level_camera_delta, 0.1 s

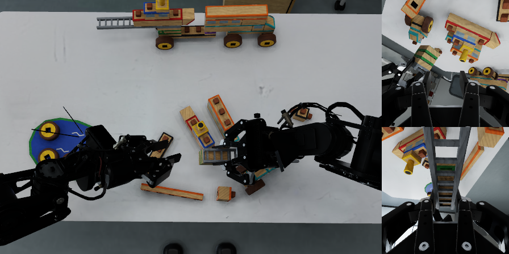R 61 833 158, -66 75 5, 3 9 -100, 32. L -46 817 164, 75 57 34, -60 36 71, 46. Camera 1005, 0 97 26, 100 0 0

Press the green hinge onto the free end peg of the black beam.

R500500500500500500468 L507500499510514505501
